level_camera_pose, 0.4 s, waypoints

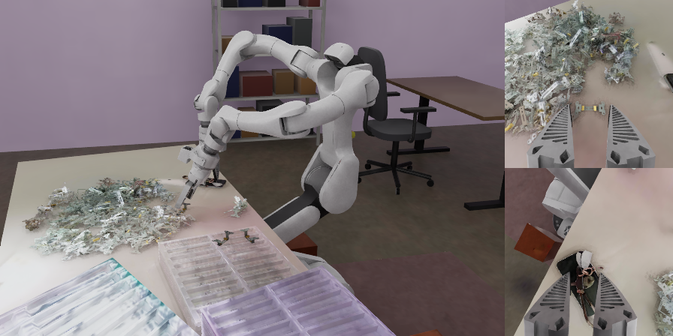R -184 798 2047, 1 100 0, -67 1 -74, 65. L -260 777 1768, -45 88 14, 31 0 95, 90. Camera 827, 0 34 94, 100 0 0
R454699762501600500433501426065 L435694692455588514531500595090

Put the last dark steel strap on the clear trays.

R453690762501600501433501425067 L434699692455588514531501595091
